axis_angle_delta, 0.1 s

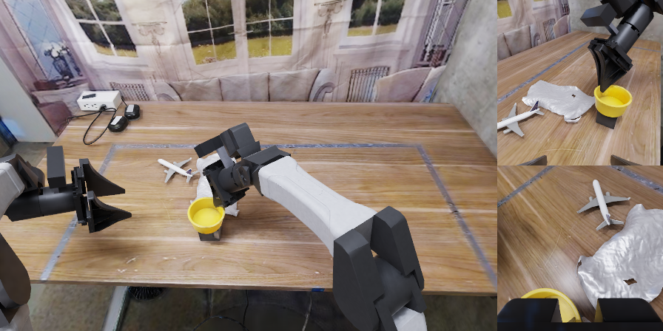R 464 109 86, 33 61 -72, 75 -64 -19, 6. L 426 320 135, 44 -85 -28, -88 -47 2, 74. Camera 40 18 669, 69 2 -72, 2 -100 -1

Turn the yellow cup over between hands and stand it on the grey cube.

right position: 0.0 -0.1 0.1; rotation: -0.10 -0.97 -0.21 0.2; gripper: 4.4
left position: 0.0 0.0 0.0; rotation: -0.57 0.82 -0.07 0.1; gripper: 7.4
